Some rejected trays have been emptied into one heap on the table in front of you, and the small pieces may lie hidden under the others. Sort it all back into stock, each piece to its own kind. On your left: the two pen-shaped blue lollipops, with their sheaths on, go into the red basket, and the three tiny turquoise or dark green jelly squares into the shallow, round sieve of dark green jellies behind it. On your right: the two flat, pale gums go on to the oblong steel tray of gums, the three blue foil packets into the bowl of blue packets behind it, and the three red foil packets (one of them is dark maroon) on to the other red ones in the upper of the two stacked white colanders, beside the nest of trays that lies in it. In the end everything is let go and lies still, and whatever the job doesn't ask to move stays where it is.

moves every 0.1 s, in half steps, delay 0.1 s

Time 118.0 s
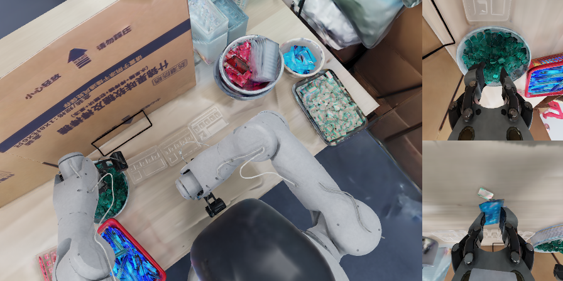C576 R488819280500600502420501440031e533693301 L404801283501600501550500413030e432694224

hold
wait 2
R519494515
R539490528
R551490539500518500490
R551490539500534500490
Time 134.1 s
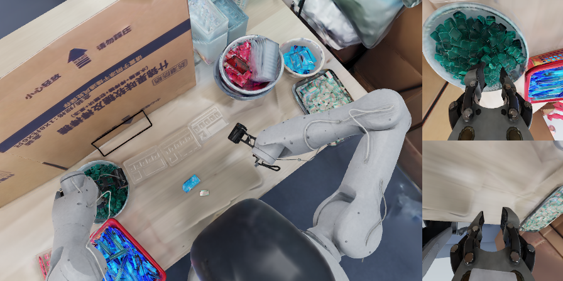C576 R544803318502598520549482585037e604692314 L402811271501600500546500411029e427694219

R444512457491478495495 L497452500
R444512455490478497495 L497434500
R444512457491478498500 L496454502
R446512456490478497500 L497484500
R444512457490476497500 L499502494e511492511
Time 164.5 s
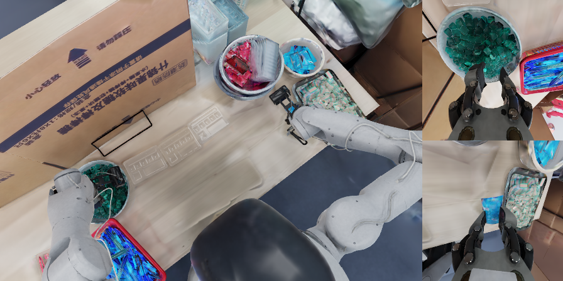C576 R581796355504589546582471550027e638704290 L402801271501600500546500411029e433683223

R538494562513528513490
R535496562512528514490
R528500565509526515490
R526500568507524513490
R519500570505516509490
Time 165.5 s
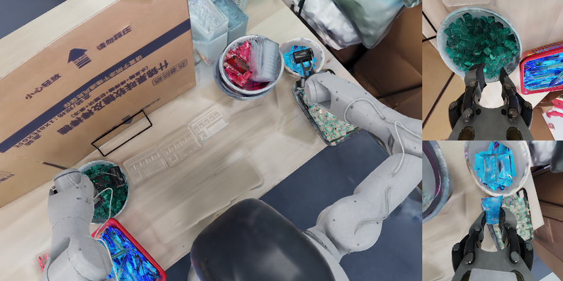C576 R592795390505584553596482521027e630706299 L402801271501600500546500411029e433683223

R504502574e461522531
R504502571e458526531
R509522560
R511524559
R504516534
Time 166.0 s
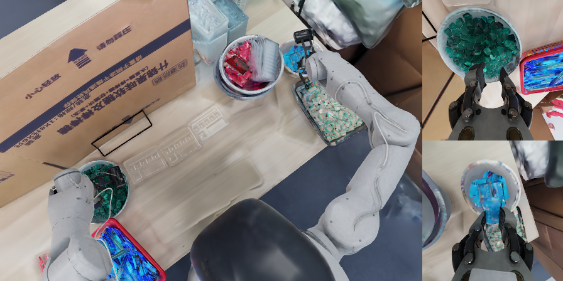C576 R594794409504584554596482521027e619710307 L402801271501600500546500411029e433683223

R503526522
R505534524
R506534522
R503536512
R502536504
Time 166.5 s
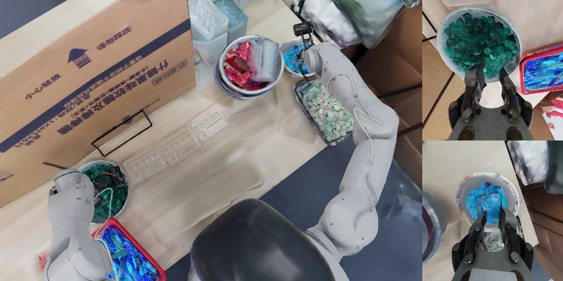C576 R594798416504584555596482520027e610713311 L402801271501600500546500411029e433683223

R502534497
R502530497
R502524497
R502524494
R502524494
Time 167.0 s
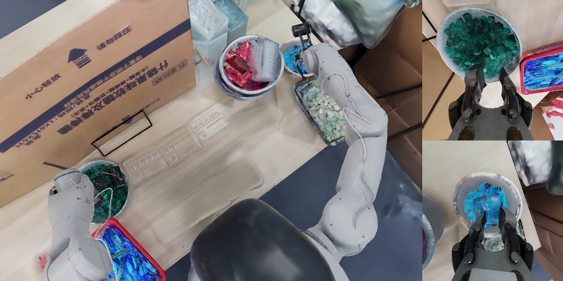C576 R594802418504584555596482520027e606716312 L402801271501600500546500411029e433683223

R502526491
R502524491
R503520492
R503516492
R503514492
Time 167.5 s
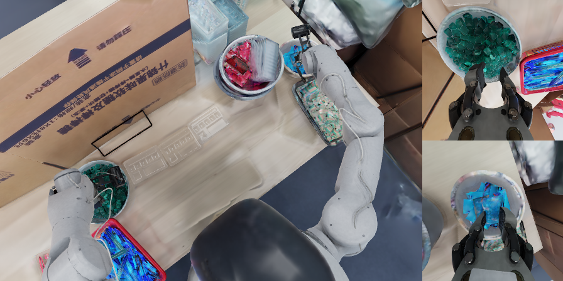C576 R594804417504584554596482520027e605717312 L402801271501600500546500411029e433683223

R502512491
R500512493
R503512492
R504510495
R502506497
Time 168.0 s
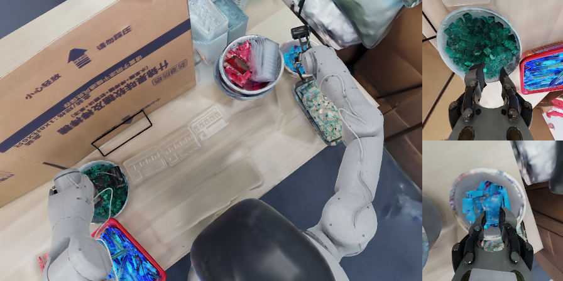C576 R594806417505584554596482521027e605718312 L402801271501600500546500411029e433683223

hold
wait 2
R500500500500500500516
R500500500500500500516
R500500500500500500513
hold
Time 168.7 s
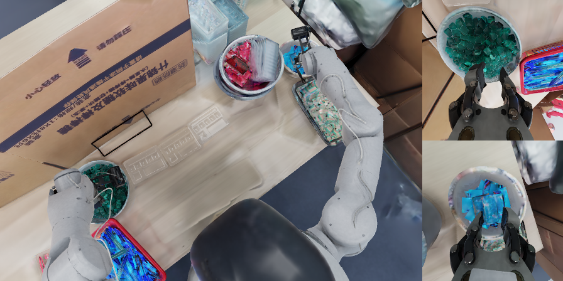C576 R595806417505584554596481521041e605718312 L402801271501600500546500411029e433683223

hold
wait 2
R500488500
R500476500
R502444504
R498414509
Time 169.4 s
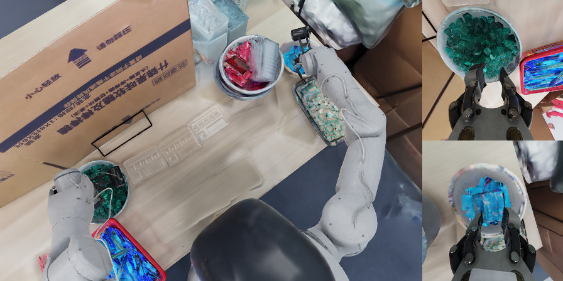C576 R595803415505585552596481521042e608716312 L402801271501600500546500411029e433683223

R499400512
R500400510
R500434510
R498468509
R498486506
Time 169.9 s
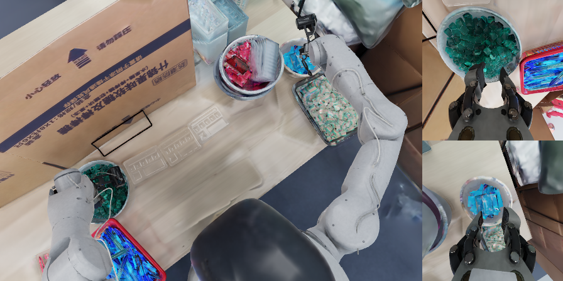C576 R595788415505585553596481521042e614709310 L402801271501600500546500411029e433683223

R498488506
R500488507
R500488507
R499492504
R499496502
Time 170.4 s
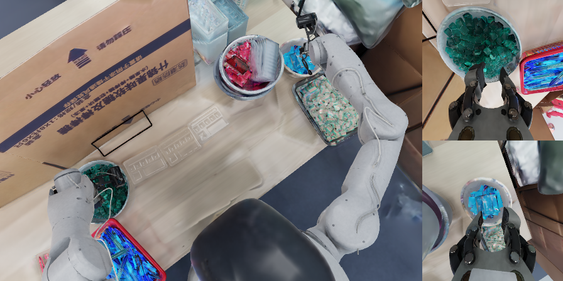C576 R594787416505584553596482521042e614709310 L402801271501600500546500411029e433683223

hold
hold
hold
hold
hold
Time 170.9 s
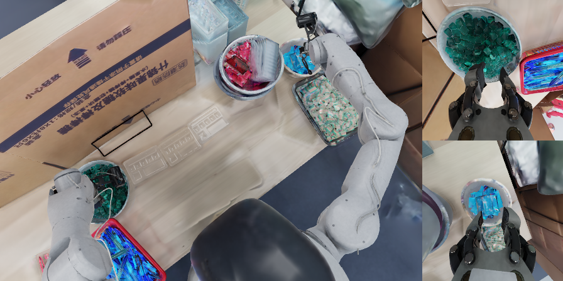C576 R594786416505584554596482521042e614709310 L402801271501600500546500411029e433683223

hold
hold
hold
hold
hold
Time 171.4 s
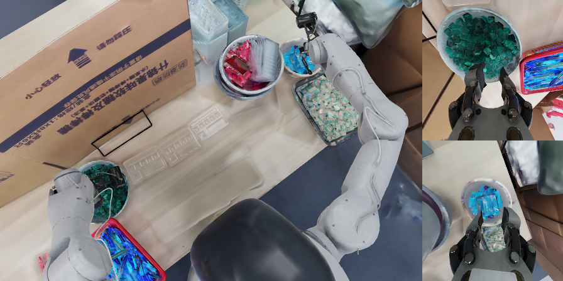C576 R594786416505584554596482521042e614709310 L402801271501600500546500411029e433683223

hold
hold
hold
hold
hold
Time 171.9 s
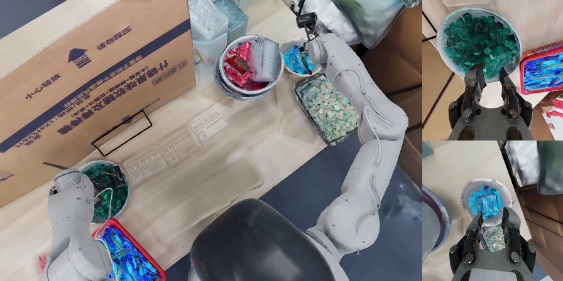C576 R594786416505584554596482521042e614709310 L402801271501600500546500411029e433683223

done
